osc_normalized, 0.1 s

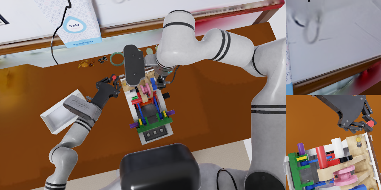R 335 -91 295, 10 3 -99, 99 -11 9, 24. L 401 51 196, 74 -61 -26, -64 -77 0, 13. Camera 118 7 975, 25 -6 -97, -22 -97 0

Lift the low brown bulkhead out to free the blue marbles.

[0.000, 0.000, 0.000, 0.000, 0.000, 0.000, 0.26, 0.018, 0.048, 0.005, -0.041, 0.086, 0.025, 1.00]
